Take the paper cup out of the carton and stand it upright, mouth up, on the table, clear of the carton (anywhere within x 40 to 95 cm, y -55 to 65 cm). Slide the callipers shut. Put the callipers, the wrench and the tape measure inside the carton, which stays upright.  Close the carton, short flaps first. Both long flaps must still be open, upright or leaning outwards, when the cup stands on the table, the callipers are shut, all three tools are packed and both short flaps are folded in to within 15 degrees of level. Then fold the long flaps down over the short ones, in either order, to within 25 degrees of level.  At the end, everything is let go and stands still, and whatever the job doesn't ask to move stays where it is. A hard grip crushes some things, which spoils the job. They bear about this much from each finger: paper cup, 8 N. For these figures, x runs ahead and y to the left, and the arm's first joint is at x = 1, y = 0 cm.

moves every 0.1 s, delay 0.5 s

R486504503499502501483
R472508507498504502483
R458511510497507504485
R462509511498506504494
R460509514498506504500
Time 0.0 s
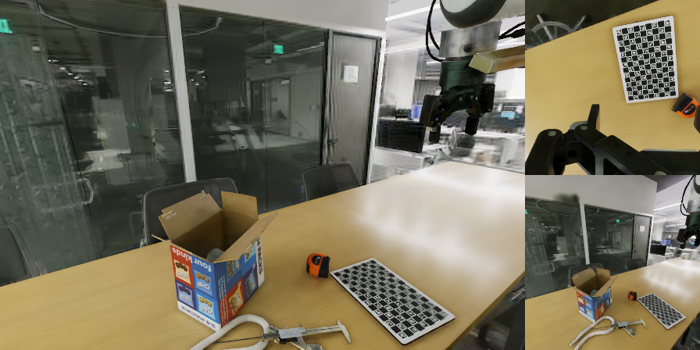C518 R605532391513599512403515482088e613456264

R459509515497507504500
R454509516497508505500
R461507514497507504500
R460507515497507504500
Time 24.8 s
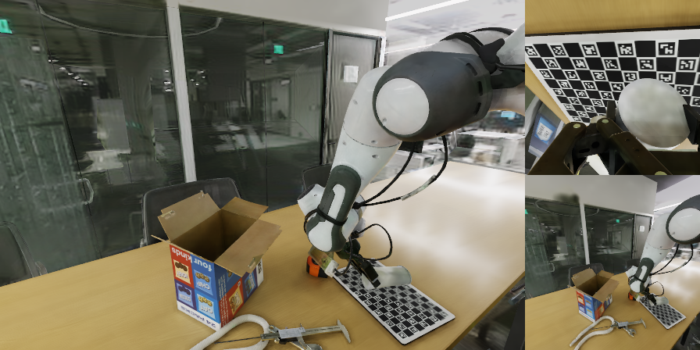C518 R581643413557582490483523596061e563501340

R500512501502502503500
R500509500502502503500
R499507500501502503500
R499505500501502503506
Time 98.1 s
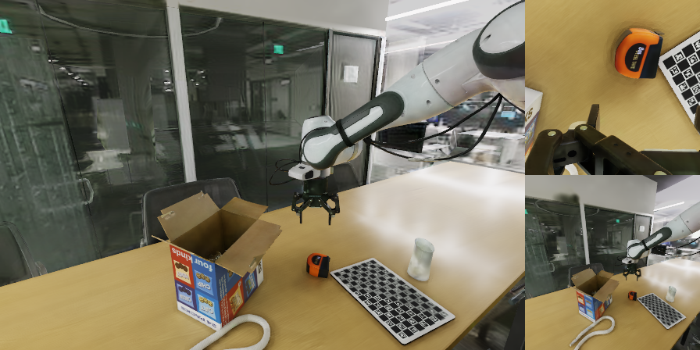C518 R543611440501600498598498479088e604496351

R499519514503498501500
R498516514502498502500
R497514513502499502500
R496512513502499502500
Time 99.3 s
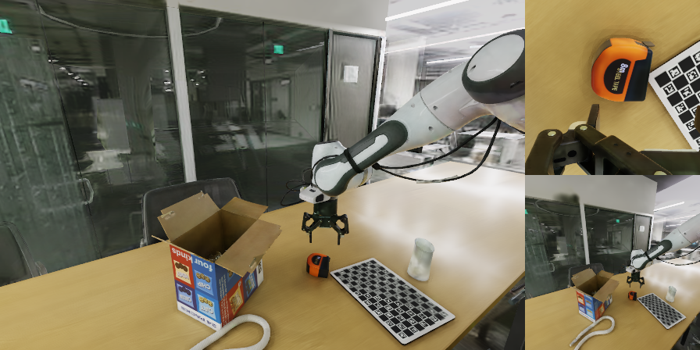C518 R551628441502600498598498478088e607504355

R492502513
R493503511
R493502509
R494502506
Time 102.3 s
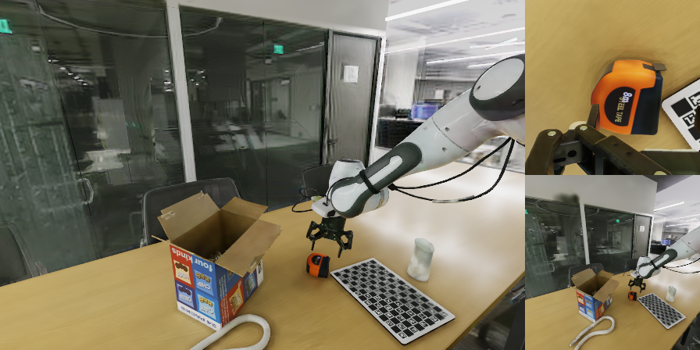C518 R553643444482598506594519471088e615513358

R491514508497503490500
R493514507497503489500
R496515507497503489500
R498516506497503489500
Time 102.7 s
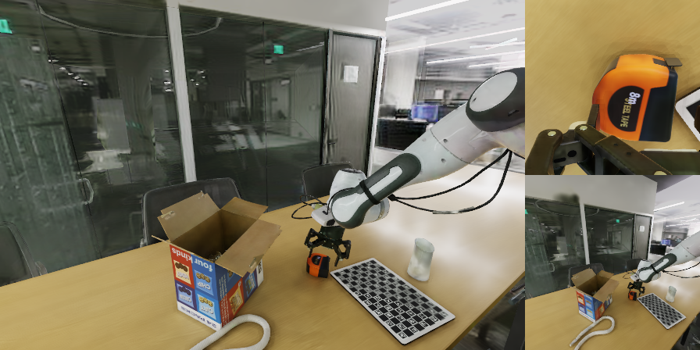C518 R548647443481598505594520472088e613517359

R497515506497503491500
R497513506499503494500
R496510506500503497500
R497509505500503499500
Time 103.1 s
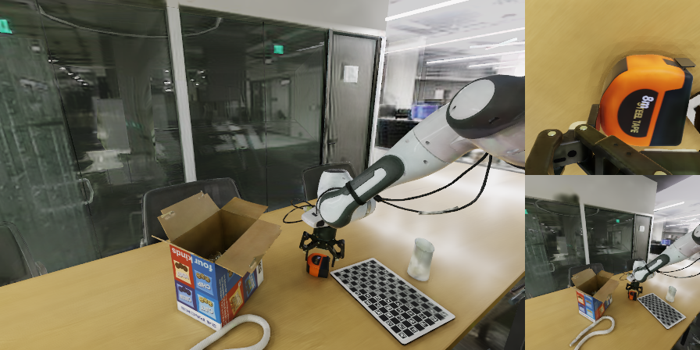C518 R547649443492600502595508471088e606519360

R498508504500503500500
R498507504500503500500
R497506503
R497505502
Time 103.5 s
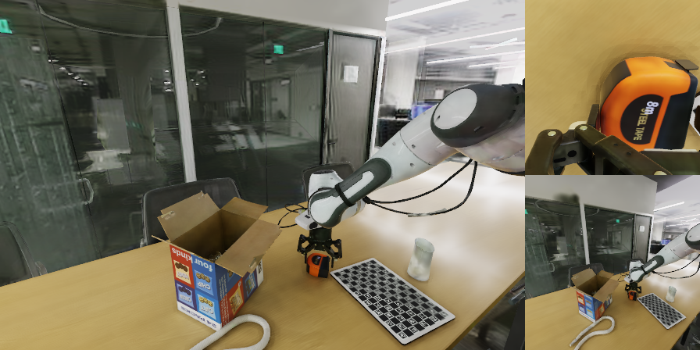C518 R547651444500600499596500471088e601521360

R497502501
hold
hold
R501498500
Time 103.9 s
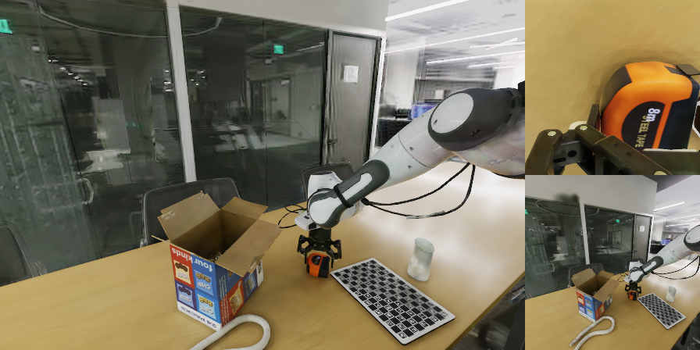C518 R547653445500600499595500469088e600523360

R502499499
R501499499
R501499499
hold
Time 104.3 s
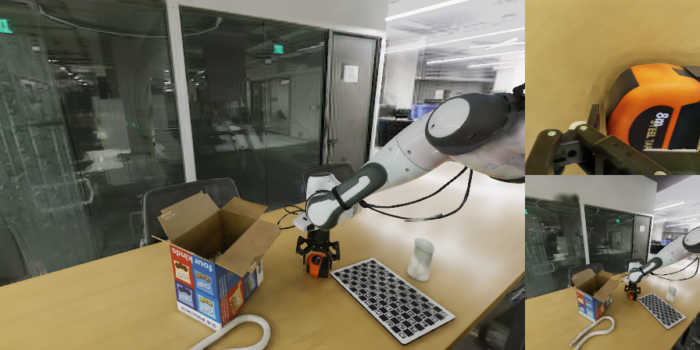C518 R546654445500600499595500468088e599524360

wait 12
R501499499500500500460
R501499499500500500460
R501499499500500500460
R500499498500500500460
R500499498500500500460
R500499499500500500460
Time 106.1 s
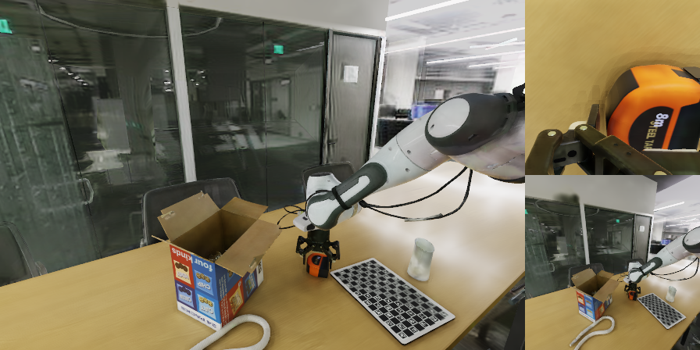C518 R546653445500600499595500468086e599524360

hold
hold
hold
hold
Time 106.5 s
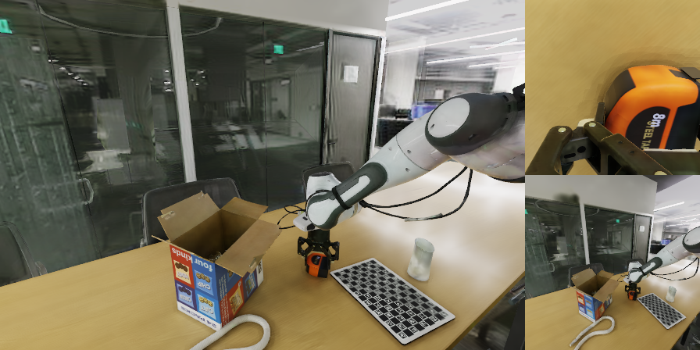C518 R547653445501600499595499468078e599524360

R500475501
R499451501501502500490
R499429501500509501490
R499413499500516502490
R499407496499522503490
R499408493498525503490
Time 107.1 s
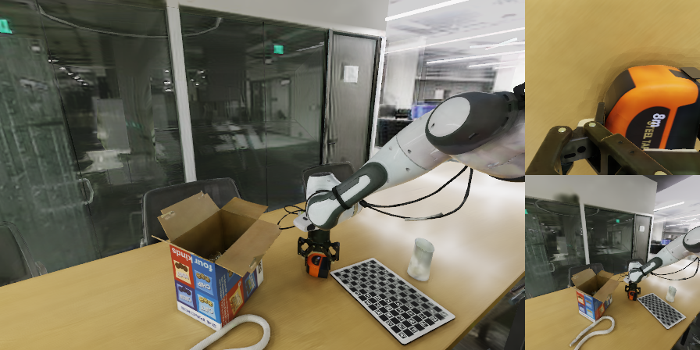C518 R547653444501600499595499469078e600521360

R499411491497527504490
R497414491497528504490
R494416492498528504490
R492417494498528505490
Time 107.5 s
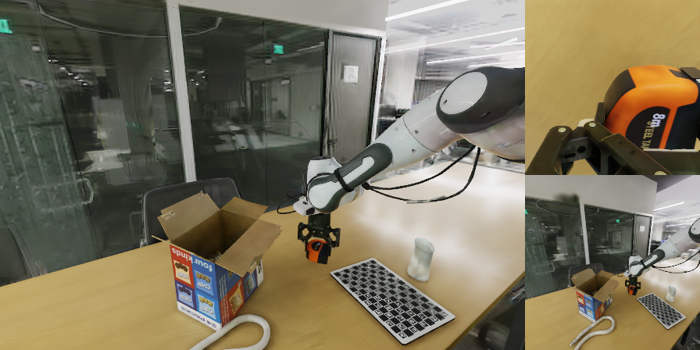C518 R547633447500600502590501457078e602511357

R480423494499528505490
R470429494499528505490
R459445493499525505490
R451460493499521505490
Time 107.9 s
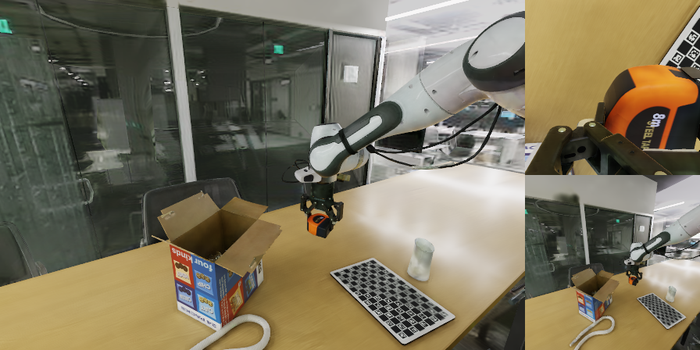C518 R548608446499600501575502434078e603495351

R446470495499519505490
R456479499499513504490
R455482502499512504490
R453483505499512504490
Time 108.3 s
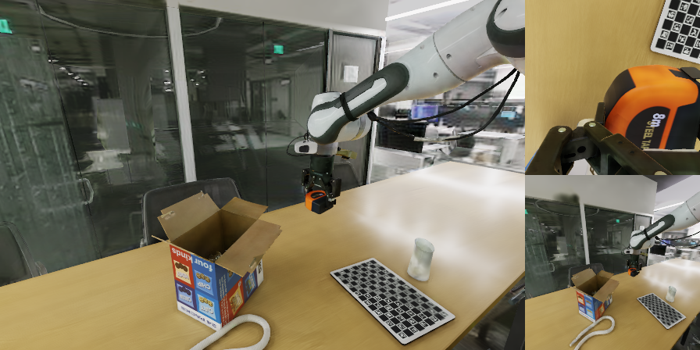C518 R543588444497600502554503416078e602486344

R448483506499513505490
R453486507499511505490
R450488507498511505490
R448489507498512505490
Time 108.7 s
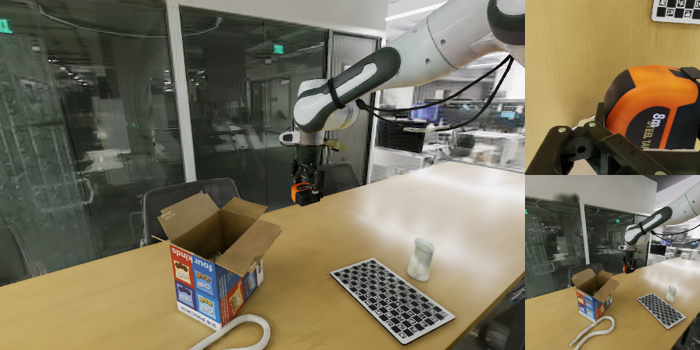C518 R531582440496600503541504409078e597484342

R443489508498513506490
R451490508499510506490
R449490507499511505490
R448490507498512505490
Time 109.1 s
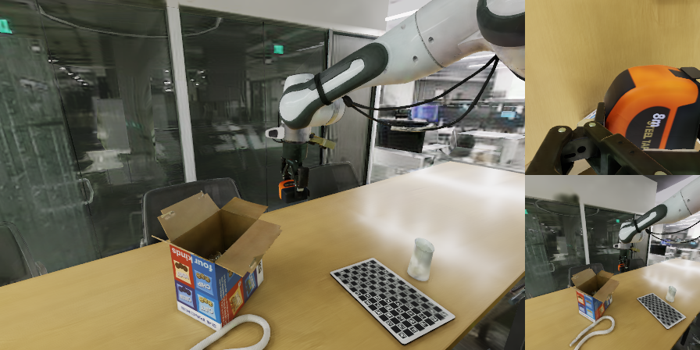C518 R520579439496600504530505405078e592485342

R444489507498513505490
R451490508498510505490
R450493505499511505490
R449495502499513505490
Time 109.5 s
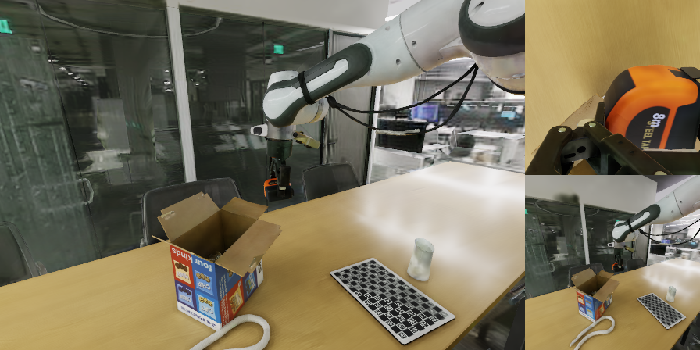C518 R508577438495600505520506402078e586488343

R445495499499514505490
R453496500499511504490
R453499496499512504490
R454501492499514504490
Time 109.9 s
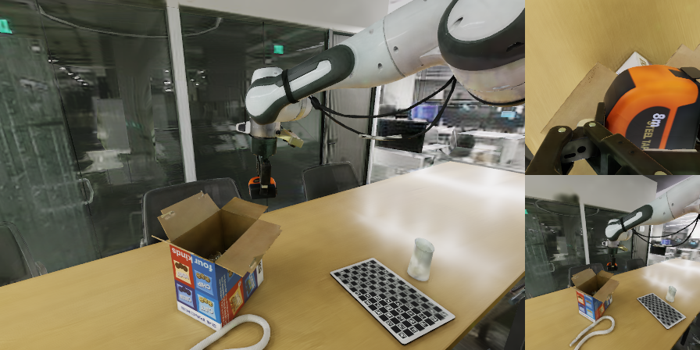C518 R496575436494600505509506401078e579492343

R452504488499516504490
R460503491499513503490
R460505488499513503490
R460506486500514504490
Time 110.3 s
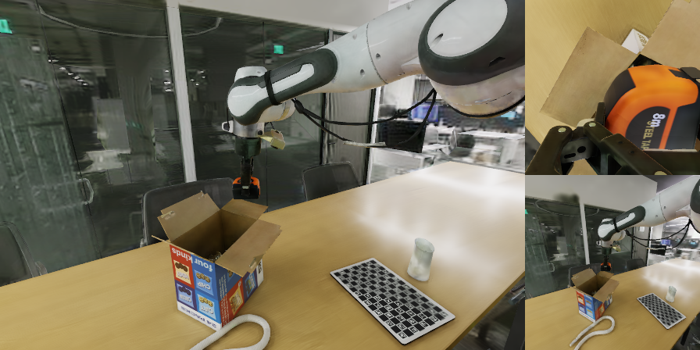C518 R484574433492600506497506400078e573496342

R459508483500516504490
R463507487500513504490
R465507489501512504490
R469506492501510504490
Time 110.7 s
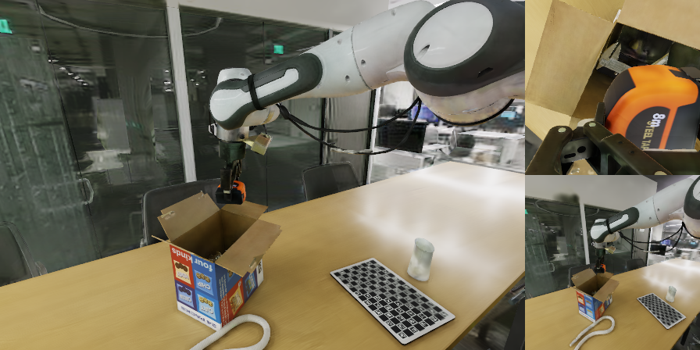C518 R474576427492599506483505402078e567498341

R471505494502509504490
R473504496502508504490
R476504497502507504490
R479503499501505503490
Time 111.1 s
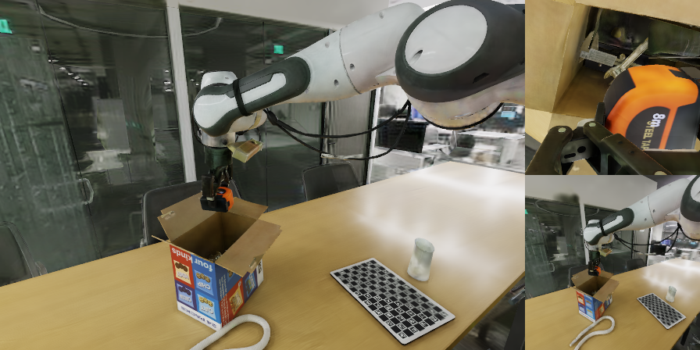C518 R466578420493600506469504405078e563499339

R481503500501504503490
R482503501501504503490
R481503501501504503490
R480503501502504503490
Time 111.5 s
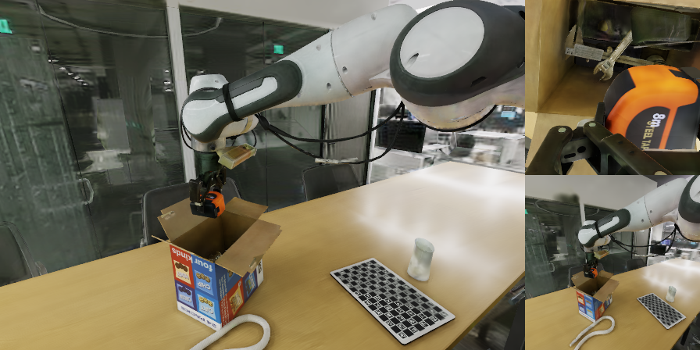C518 R461579416492599507461504408078e561500337

R481502502502503503490e487510495
R483501504502502503490
R484500504501501503490
R485498504500500504490
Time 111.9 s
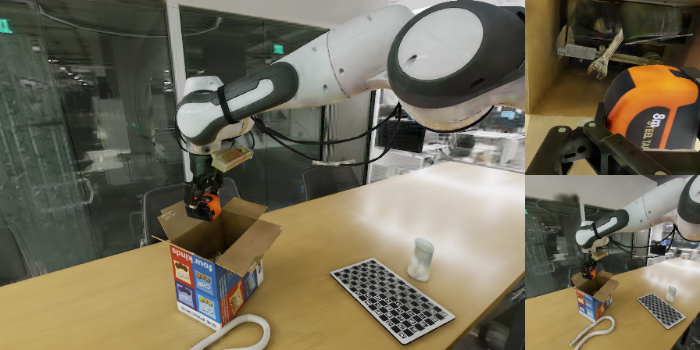C518 R459580414492599507457503410078e559500336

R485496504500500504490
R487497504500500504490
R489498504500500503490
R493499504
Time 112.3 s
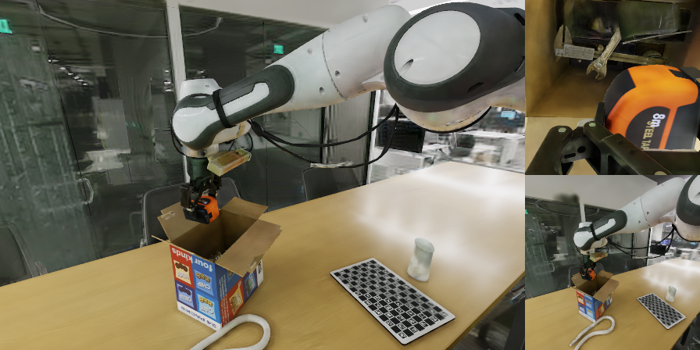C518 R458582413493599509455505411078e558501335

R496500503
R499500502
hold
hold
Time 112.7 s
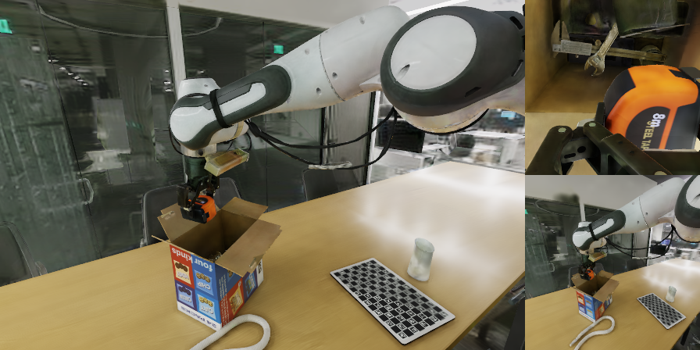C518 R455581414491599509454504411078e557502335

R502499499
R502499499
R502499499
R502499499
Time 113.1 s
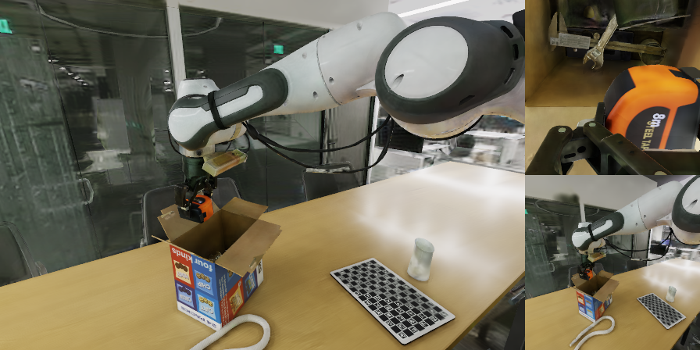C518 R454581415489599509454503411078e556503335

R502499499
R502499499
R502499499
R502514499
R502529498500499500490
R502538498
R501548499
R501551500
R501547501501499500490
R501546501
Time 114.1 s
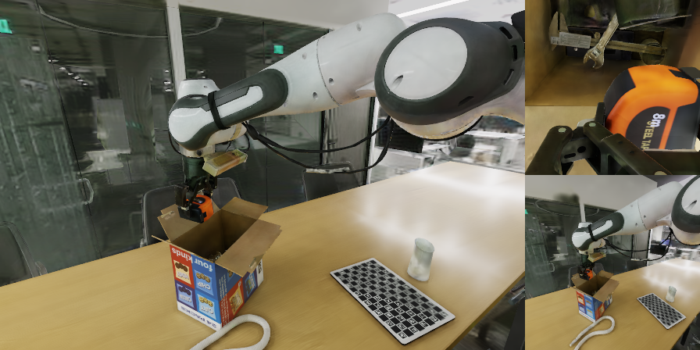C518 R454582414490599509455503411078e556504336

R500546501
R500545501
R500544502503498500490
R500543502503498500490
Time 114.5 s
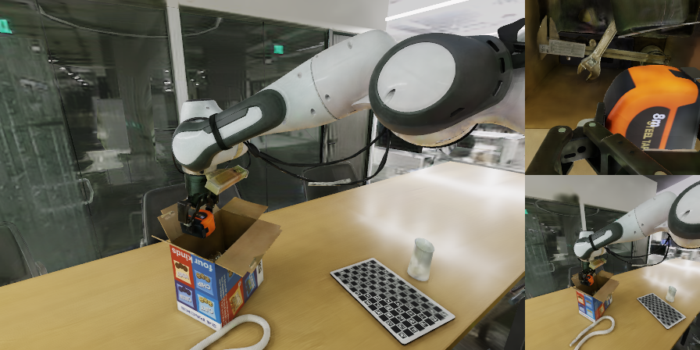C518 R454596414490599508455502411078e555508337

R499540502503499500490
R499529502503499500490
R498525502503499500490
R498521503503499499490
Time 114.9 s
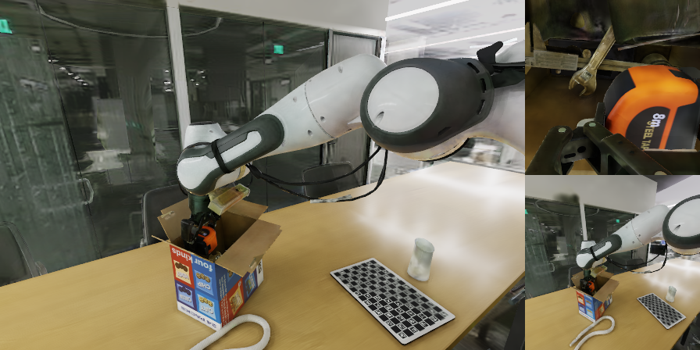C518 R455609414489599507455501410078e554513338

R497518503504499499490
R497517504504499499490
R496516504504499500490
R496515504503499500490
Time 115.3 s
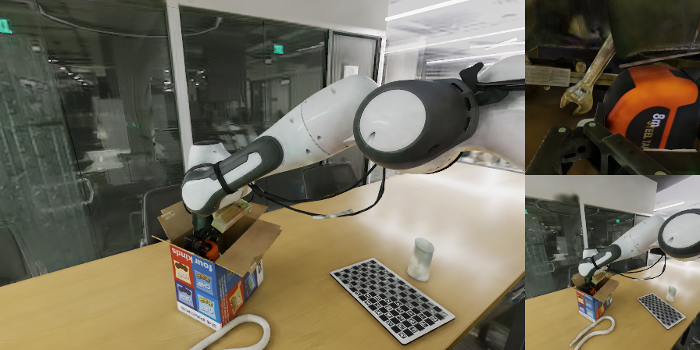C518 R455619413489599506456501410078e553518339

R497512504503499500490
R497511504503499499490
R497511504503499499490
R497512505503499499490
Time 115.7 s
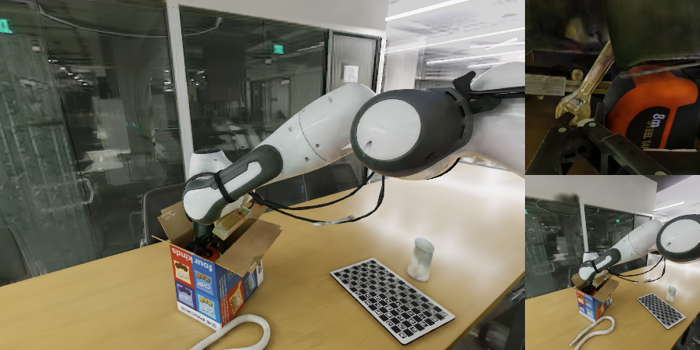C518 R455624413489599507456501410078e553520340

R497511504503499499490
R497509504503499500490
R497507504503499500490
R497505504504499500514
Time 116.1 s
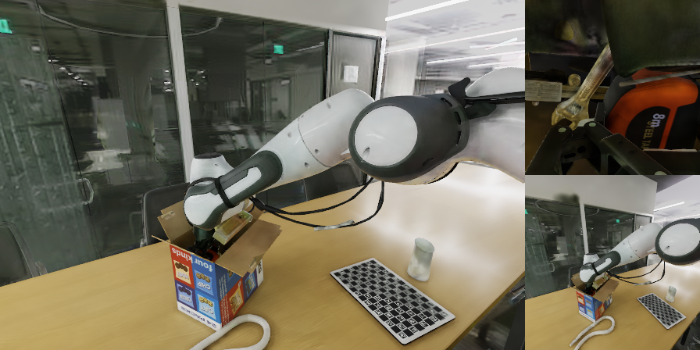C518 R455626413489599507456501410078e553522340

R497504504503499499510
R497504504503499499510
R498504502502500499506
R499506499
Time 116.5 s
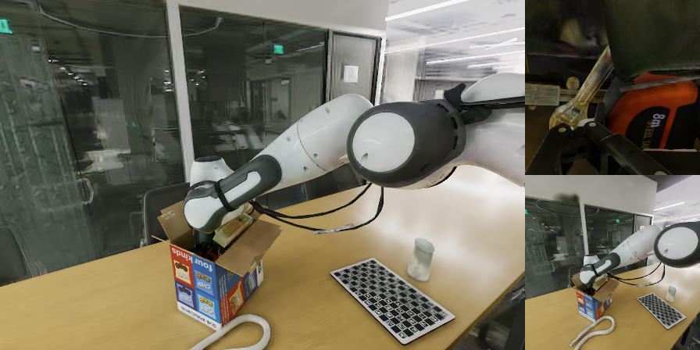C518 R455628413489599506456501410078e552523340

R500507498
R500507498
R500507498
R501507498
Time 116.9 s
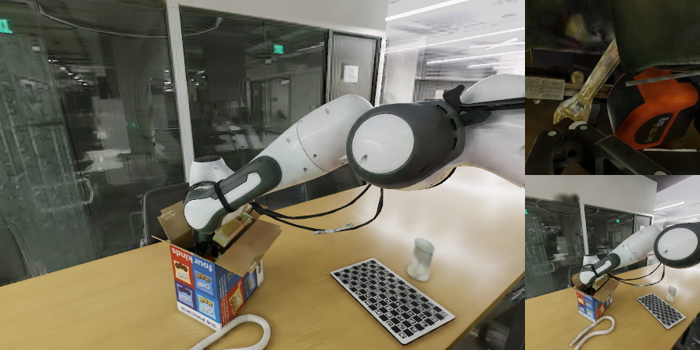C518 R454627414489599509457503410088e552524340

R501506497
R501506497
R501505497
R501505497
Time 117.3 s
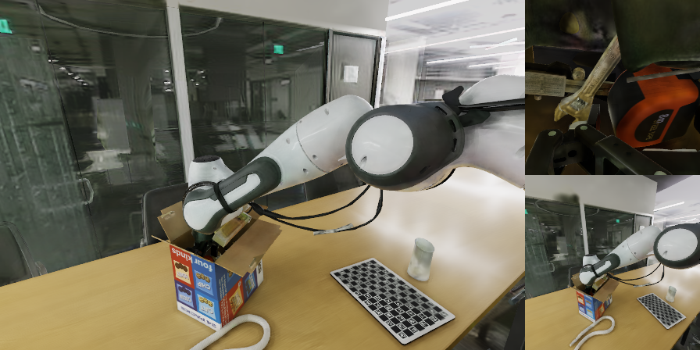C518 R454627415489599510458504410088e552524340

R501505497
R501505497
R501504497
R501504497
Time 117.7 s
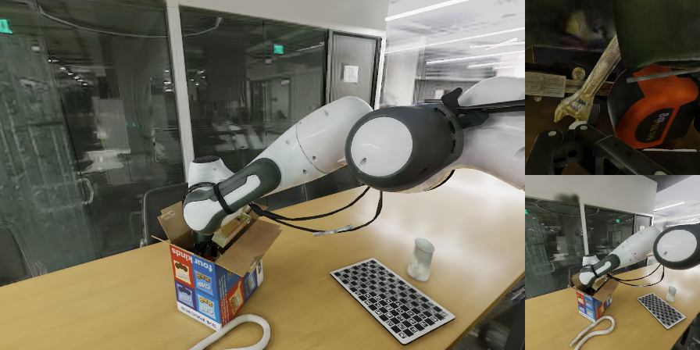C518 R454628415489599510457504410088e552524340

R501504497
R501502497
R500501497
R500500497
R500500498
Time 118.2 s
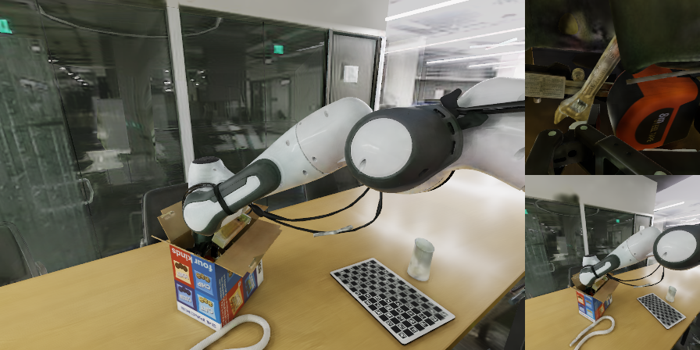C518 R454628415489599510456504410088e552525340

R500500498
R500499498
R500499498
R500499498
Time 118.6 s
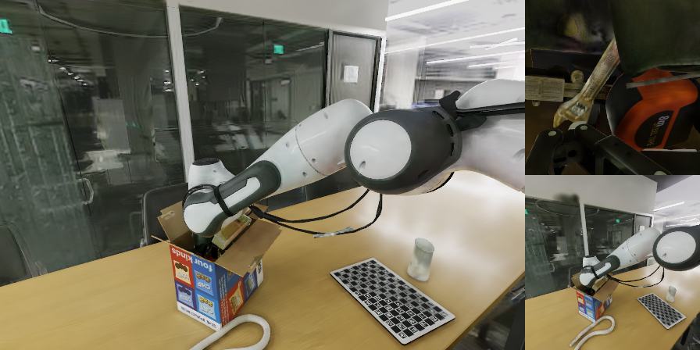C518 R454629415490599510456504410088e552524339

R500499498
R500499498
R500499498
R501485499
R501471500
R502452501
R502433501
R503417501
R505410500
R512410497
R518414494
R526418490
R532421487
R530443488
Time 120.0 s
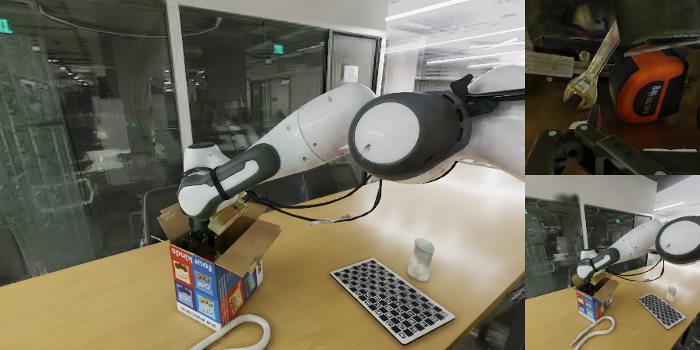C518 R452613415490599511457505410088e553517338

R526463491
R521481493
R516491495
R513493497
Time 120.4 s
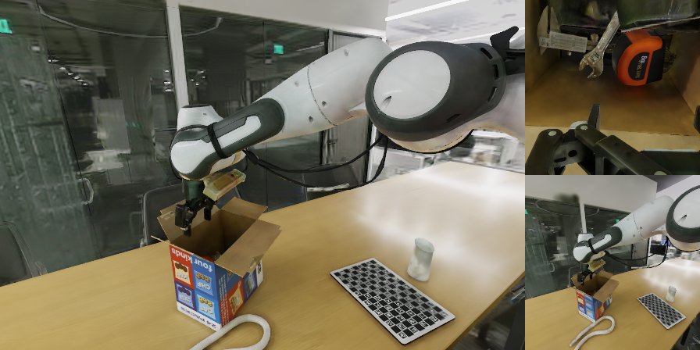C518 R453590414489599511457505410088e556506336

R511490499
R509488501
R506490501
R502494500
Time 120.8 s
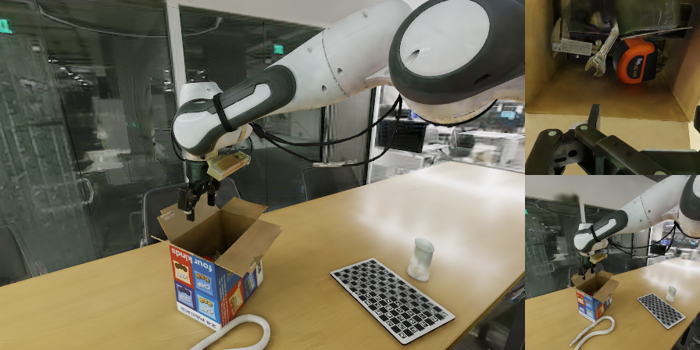C518 R457583412491599510457506410088e559497335

hold
R497503499
R496504500
R497503502
